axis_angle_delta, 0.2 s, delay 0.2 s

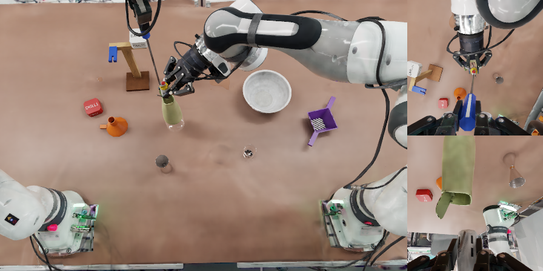R 328 129 313, -35 73 -59, -91 -42 2, 26. L 331 134 606, -2 0 -100, -92 -39 2, 18. Camera -82 9 1055, 33 0 -94, -1 -100 -1

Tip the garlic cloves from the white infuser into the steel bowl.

right position: 0.1 -0.4 -1.3; rotation: -0.82 0.51 -0.26 1.0; gripper: 0.0
left position: 0.1 -0.1 2.0; rotation: -0.03 -0.92 0.39 1.0; gripper: 0.0
